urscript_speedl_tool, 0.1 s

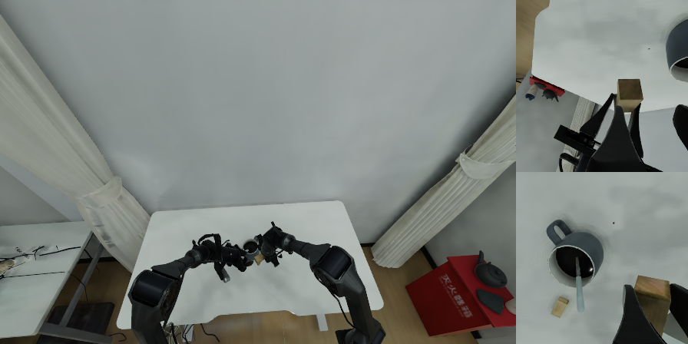R 21 943 378, -11 99 11, 53 15 -84, 35. L -61 908 348, 62 76 18, -53 25 81, 51. Camera 1117, -1 73 69, 100 1 0

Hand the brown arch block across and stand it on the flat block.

speedl(in_tool([-0.021, 0.013, -0.008, 0.01, 0.00, -0.04]), a=5) # right
rq_move(224) # right
speedl(in_tool([-0.009, -0.016, 0.008, 0.00, 0.00, 0.00]), a=5) # left
rq_move(125) # left
